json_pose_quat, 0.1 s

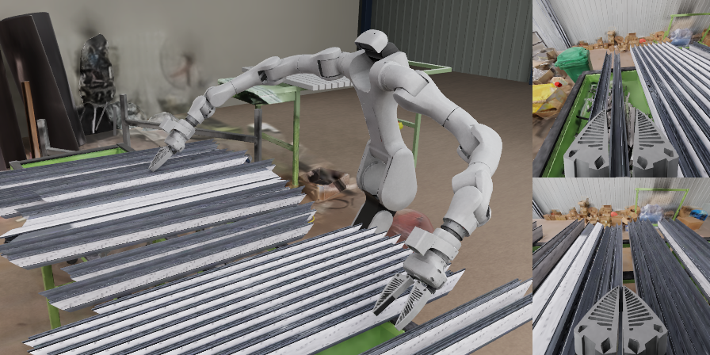R 720 -489 217, 71 16 -69, 21 -98 0, 4. L 385 785 226, 74 18 -65, 18 -98 -6, 63. Camera 1019 1682 955, -33 -88 -34, -94 35 0
{"right": {"position": [0.720, -0.489, 0.217], "rotation": [0.044, -0.913, -0.097, -0.394], "gripper": 0.004}, "left": {"position": [0.385, 0.785, 0.226], "rotation": [0.065, -0.905, -0.072, -0.414], "gripper": 0.063}}

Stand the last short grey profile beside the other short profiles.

{"right": {"position": [0.728, -0.490, 0.262], "rotation": [0.042, -0.908, -0.098, -0.406], "gripper": 0.000}, "left": {"rotation": [0.065, -0.905, -0.072, -0.413]}}
